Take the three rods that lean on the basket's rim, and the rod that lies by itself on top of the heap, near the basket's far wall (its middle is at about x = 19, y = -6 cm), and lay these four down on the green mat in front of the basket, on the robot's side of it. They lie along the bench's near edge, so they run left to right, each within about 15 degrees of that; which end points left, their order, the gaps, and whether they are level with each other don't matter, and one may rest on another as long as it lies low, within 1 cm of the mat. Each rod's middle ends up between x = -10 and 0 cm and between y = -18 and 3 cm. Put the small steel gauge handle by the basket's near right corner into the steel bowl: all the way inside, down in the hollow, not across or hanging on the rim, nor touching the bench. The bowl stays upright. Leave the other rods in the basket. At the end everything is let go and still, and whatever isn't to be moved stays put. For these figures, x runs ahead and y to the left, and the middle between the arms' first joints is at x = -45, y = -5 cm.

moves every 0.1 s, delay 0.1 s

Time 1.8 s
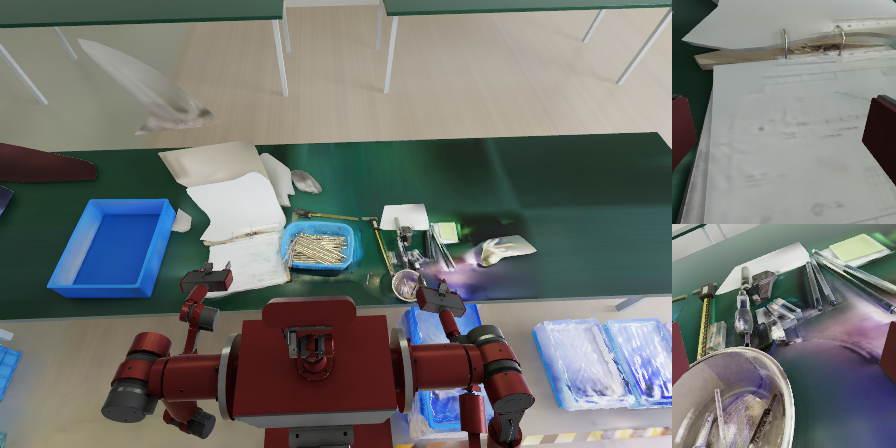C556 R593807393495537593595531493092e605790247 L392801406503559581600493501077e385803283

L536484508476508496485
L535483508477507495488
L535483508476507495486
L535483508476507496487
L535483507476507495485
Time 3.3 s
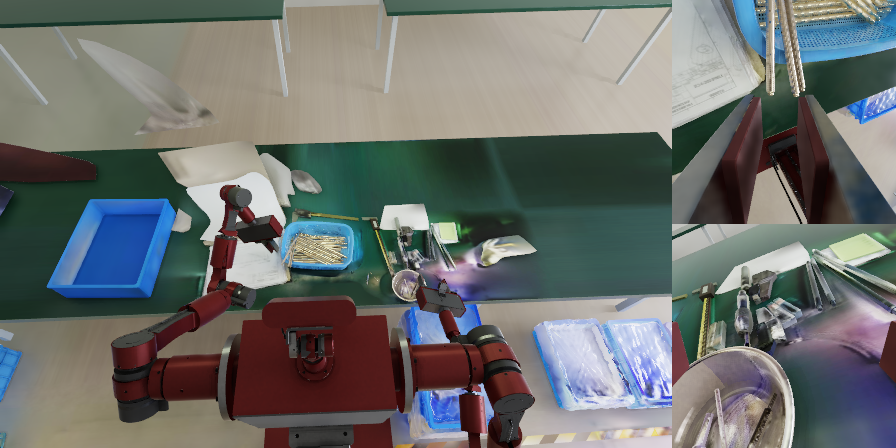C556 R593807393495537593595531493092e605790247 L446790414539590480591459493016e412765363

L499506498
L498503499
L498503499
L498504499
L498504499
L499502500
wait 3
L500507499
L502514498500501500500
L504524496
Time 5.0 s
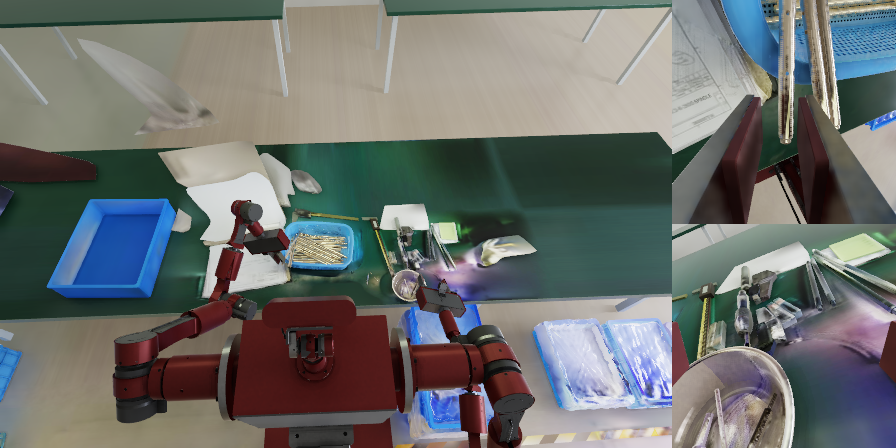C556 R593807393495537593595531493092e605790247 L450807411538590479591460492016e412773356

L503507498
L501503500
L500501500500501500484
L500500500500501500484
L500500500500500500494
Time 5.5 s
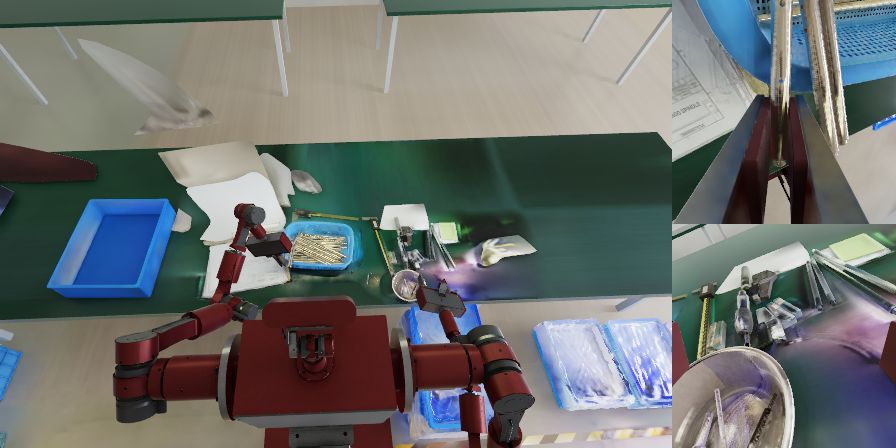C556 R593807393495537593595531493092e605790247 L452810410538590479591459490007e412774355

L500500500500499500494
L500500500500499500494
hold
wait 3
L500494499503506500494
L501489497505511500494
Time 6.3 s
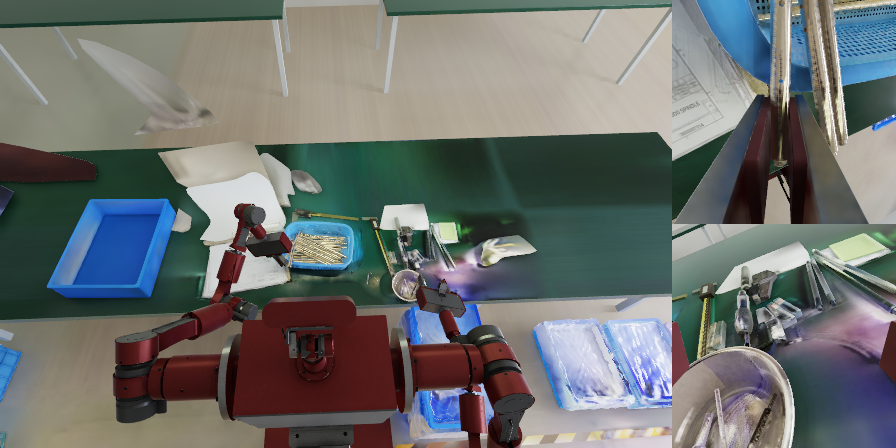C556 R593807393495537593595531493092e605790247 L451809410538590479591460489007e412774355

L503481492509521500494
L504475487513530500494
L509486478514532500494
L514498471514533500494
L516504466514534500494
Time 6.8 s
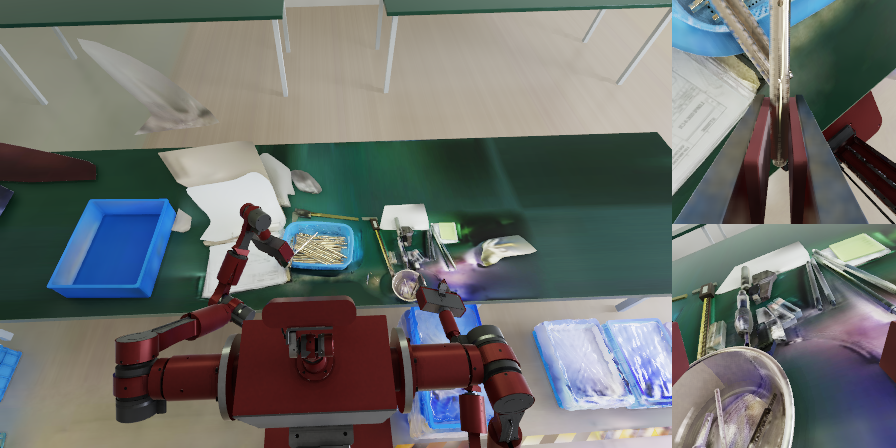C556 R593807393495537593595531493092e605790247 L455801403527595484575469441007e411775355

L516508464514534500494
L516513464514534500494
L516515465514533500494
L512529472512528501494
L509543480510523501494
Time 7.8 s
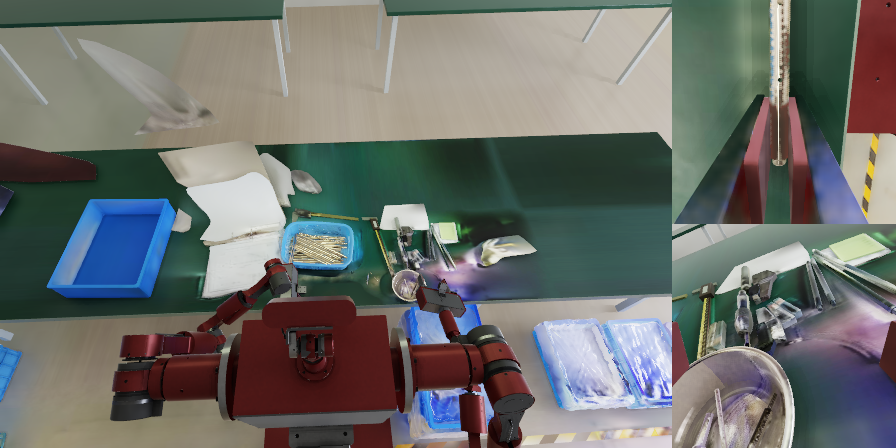C556 R593807393495537593595531493092e605790247 L466828381518598501505500400007e400792336

L500503500
Le508503493
Le508503493
hold
hold
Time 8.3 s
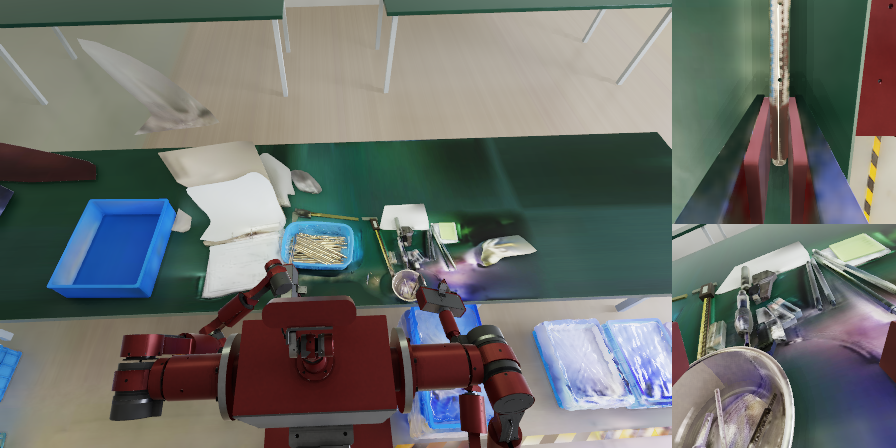C556 R593807393495537593595531493092e605790247 L466829381518598501505501400007e401793334

hold
L501500500500500500514
L501500500500500500509
hold
hold
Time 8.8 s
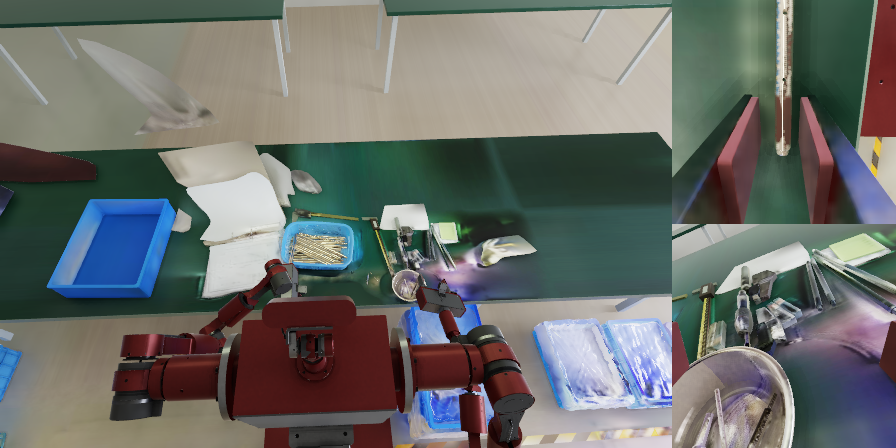C556 R593807393495537593595531493092e605790247 L466829382518598502505501400018e402793334

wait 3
L500493499
L500487500
L499472502499491502500
L499457504499481504500e535492504
L500450508500474505500e546488506
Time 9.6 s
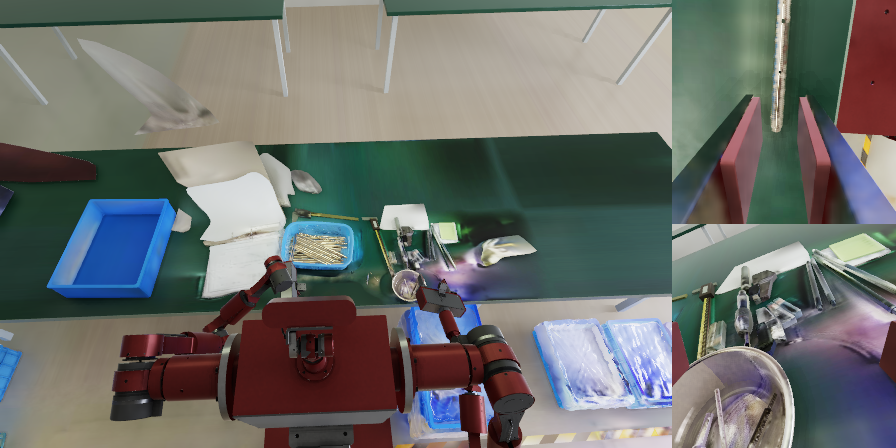C556 R593807393495537593595531493092e605790247 L465821381515599502515499401017e406791336

L500449510499468505500
L500458522499467505500
L500466532499467505500
L500476542499468505511
L500483550499468506511
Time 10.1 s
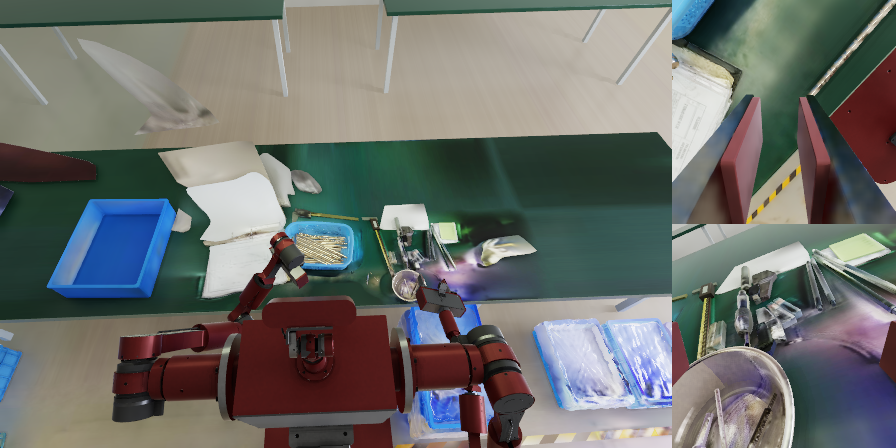C556 R593807393495537593595531493092e605790247 L464799393503600504569501428021e427779345

L499487553499467506500
L499487554499467506500
L498491551499470505500
L498495547499473504500
L498509529499483503500
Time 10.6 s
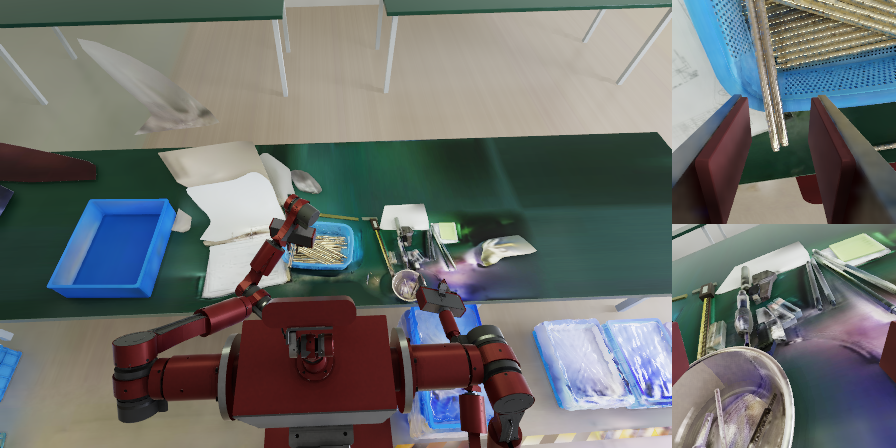C556 R593807393495537593595531493092e605790247 L461795420490600498598509481028e436759359

L498519514501492501500
L496520505500497501500
L497516501
L499509500
L500502500
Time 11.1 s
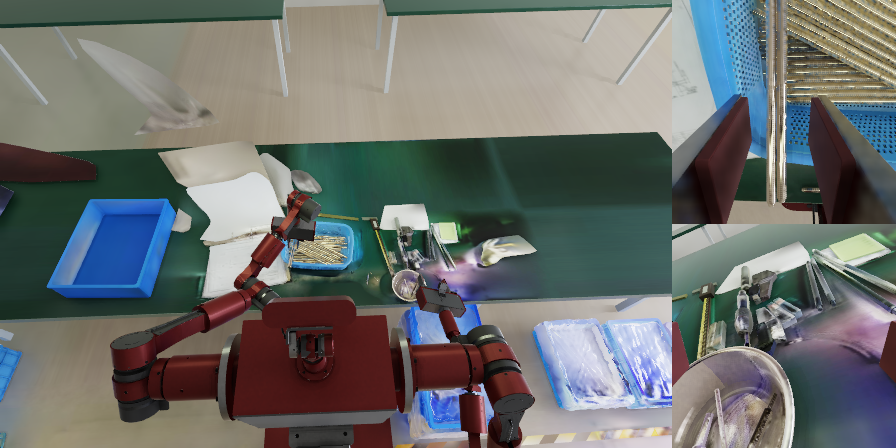C556 R593807393495537593595531493092e605790247 L460803426489599496599511494028e436754362

hold
hold
L498507499
L495515498
L494523498
L495528498500501500500
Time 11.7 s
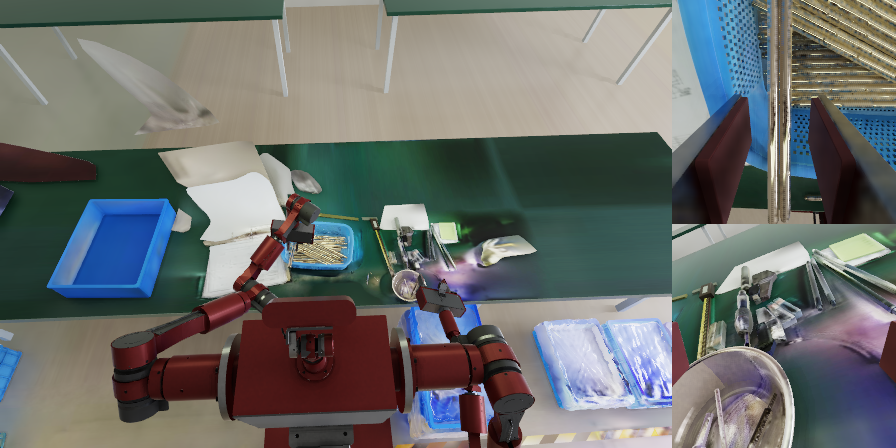C556 R593807393495537593595531493092e605790247 L459808426489599496599511494028e434757361

L497522499
L498515499
L499507500
L499503500
L500501500500500500473
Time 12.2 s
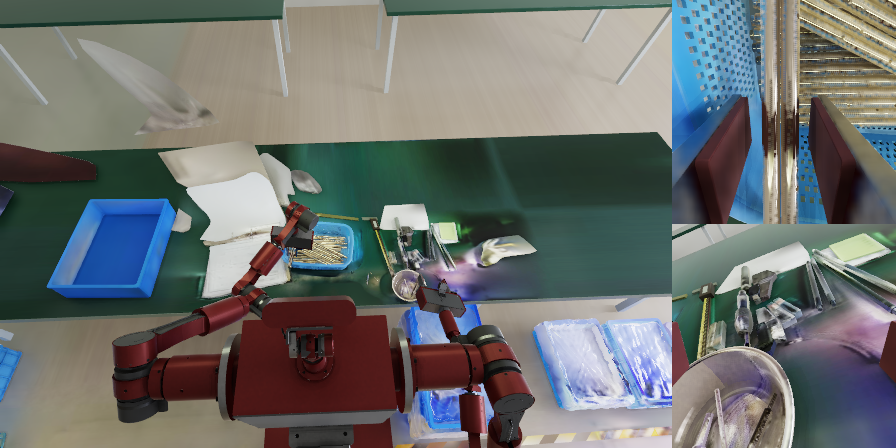C556 R593807393495537593595531493092e605790247 L458816425489599496599511493028e433761359

L500500500500500500473
L500499500500500500487
L500500500500500500487
L500500500500500500487
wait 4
L501494498501505499490
L501489495502510498490
L503481489503519496490
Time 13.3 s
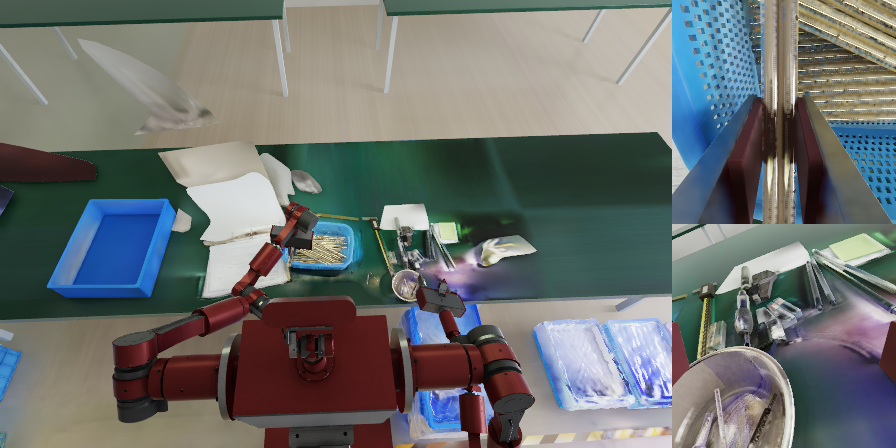C556 R593807393495537593595531493092e605790247 L458814425490599498599510488014e432763358

L505473484505528495490
L512481476506530494490
L518489470505531494490
L522497466505532494490
L525502465506532494490
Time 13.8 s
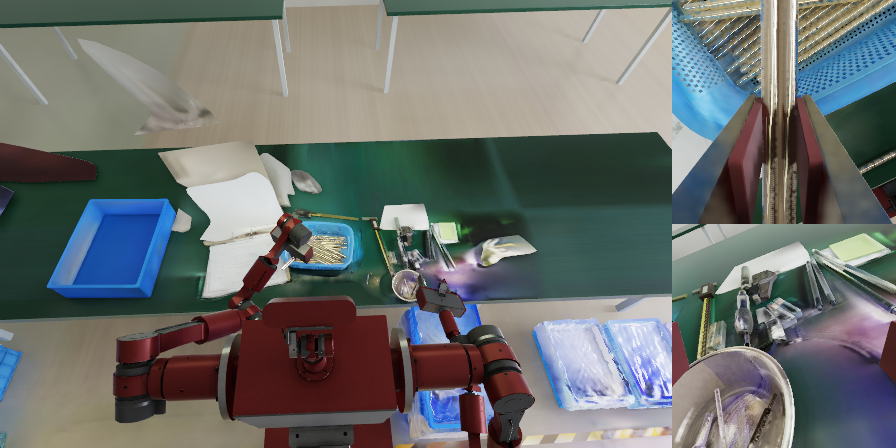C556 R593807393495537593595531493092e605790247 L465804414502599512579505439014e427774351

L525504464505532494490
L526503464505532494490
L525507465506532494490
L525512466506532494490
L518526475504524495490
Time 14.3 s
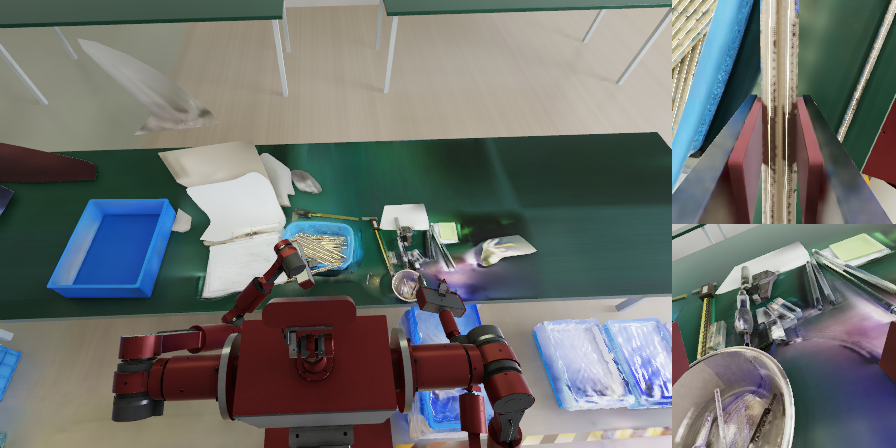C556 R593807393495537593595531493092e605790247 L480806396522596516528509405014e420785341

L511537484502516497490e485518478
L504541492501510498490e489516477
L500540497500505499490
L499529499
L499517499
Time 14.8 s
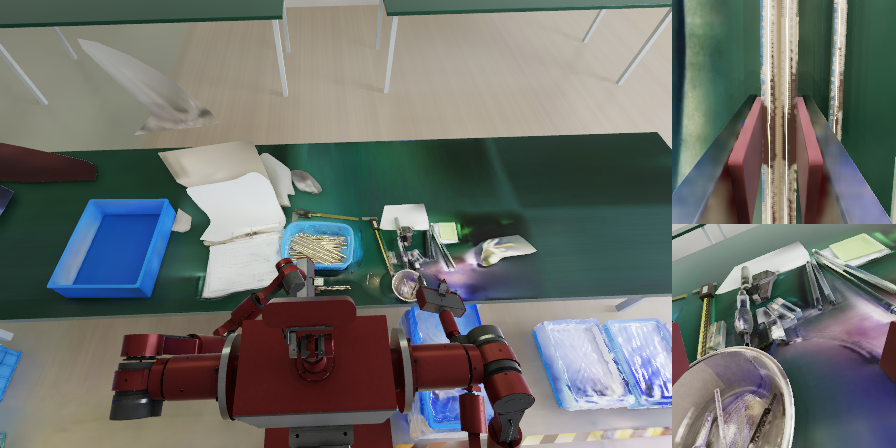C556 R593807393495537593595531493092e605790247 L484825389530594513505512401014e413792332

L500508500e504504490
L500503500e507503491
hold
hold
hold
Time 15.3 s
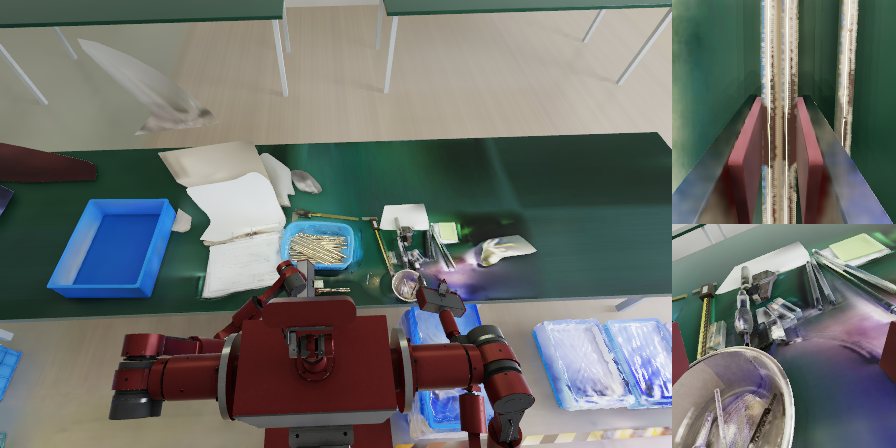C556 R593807393495537593595531493092e605791247 L484828389530595513505512401014e414794329

hold
R495495503499497499500 L500500500500500500514
R490491506498495497500 L500500500500500500509
R478482513497489494491
R467474519495484492491
R459476526494480489487 L500493500e507500496
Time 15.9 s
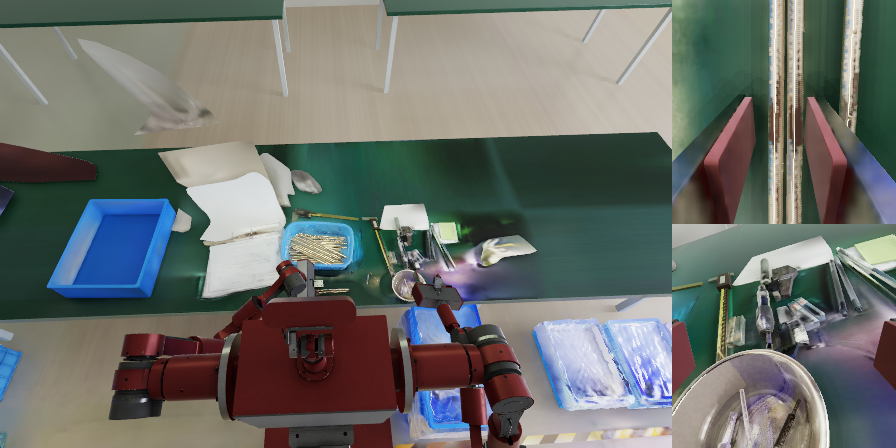C556 R586802397486542590597525504085e608794257 L484828390530594514505513401024e414794329

R452483531494478488489 L500486500e509499497
R450489534494479489487 L497471499501495498500
R449495534494479489489 L492458499501491496500
R449496535494478489487 L485452498500487495516
R448498535494478489489 L479448498501482494516
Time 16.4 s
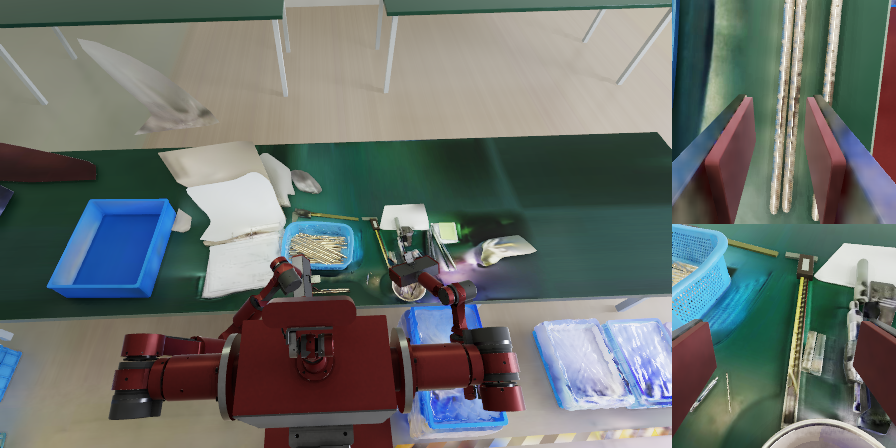C556 R558796412463558573591506542062e612801301 L481814389532593517514513402030e418793328

R448498535494478489487 L465458500501481493515
R448497534493478489489 L452470502501480492512
R448497534493478488488 L445484503501481493513
R447497535493478488490 L442492504501482494510
R448497533493478489487 L441495505500482494512
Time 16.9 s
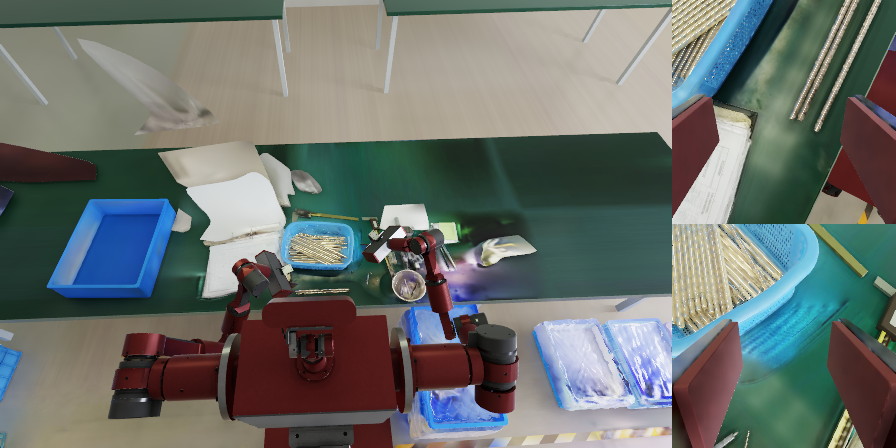C556 R530797429453575545565495576040e599789344 L458796389536588532550511414060e416795324

R448497533493478490489 L440495505500482494511
R450503532493480489485 L440495504500482494513
R452507530494482489487 L441495504501483494510
R466521521495488489500 L447495504501484494512
R479532513495493490500 L451495504500485495511
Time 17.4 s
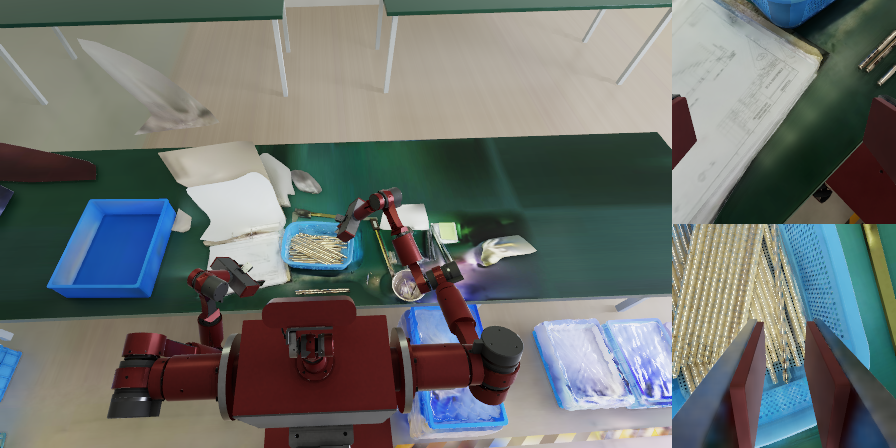C556 R503800445459589518532495595018e577765372 L426793390533583545577504436086e406799318

R490538505496496491500 L467497503500490497500
R497540501497499492500e476496496 L480498502500495498500
R499530499498500495500e481500494 L490499500
R499519498499501497500 L498499500
R500511500
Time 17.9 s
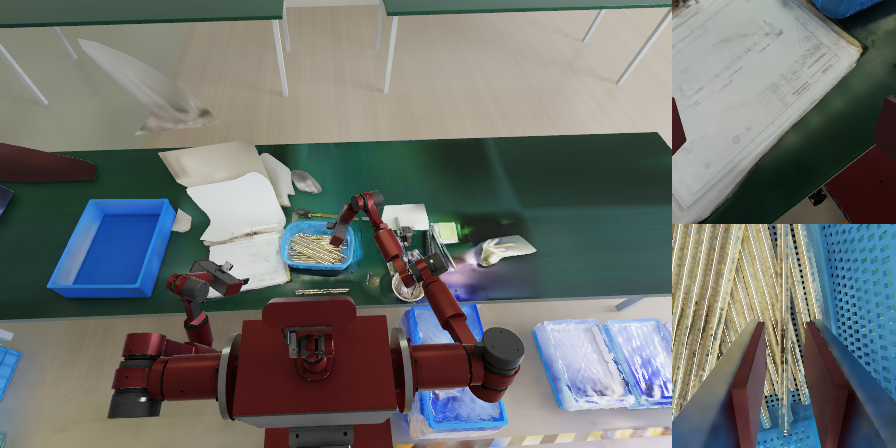C556 R499819446471595511526497596018e564758374 L413792390531582549584500446092e402799317

R499505500 Le508500499
R500502500 Le508500499
hold
hold
hold
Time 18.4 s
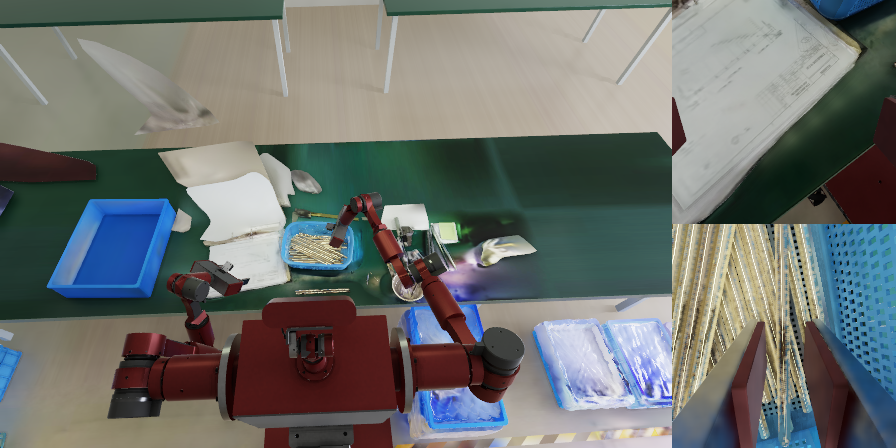C556 R499820447472595511527496596018e564758373 L413792390531582549584500446092e403799317

hold
R502505499
R505509498
R504511499
R502511499
R500506500
R500503500
